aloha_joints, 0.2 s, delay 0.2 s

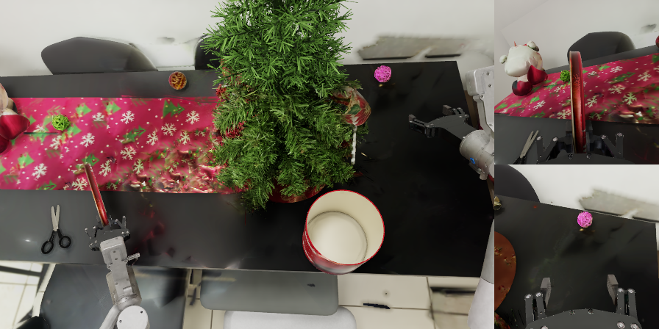R joints 14 19 12 -97 -8 53 42, 569 -321 174, 80 22 -56, 27 -96 1, 71. L joints 37 29 4 -102 -9 -13 42, 354 434 93, 88 47 -4, 43 -84 -34, 15. Camera 156 -2 856, 40 11 -91, 3 -99 -11
[0.643, 0.500, 0.061, -1.783, -0.152, -0.223, 0.736, 0.21, 0.247, 0.328, 0.215, -1.694, -0.135, 0.926, 0.738, 1.00]

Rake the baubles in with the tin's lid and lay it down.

[0.388, 0.417, -0.109, -1.805, -0.737, -0.120, 0.611, 0.00, 0.247, 0.328, 0.215, -1.694, -0.135, 0.926, 0.738, 1.00]
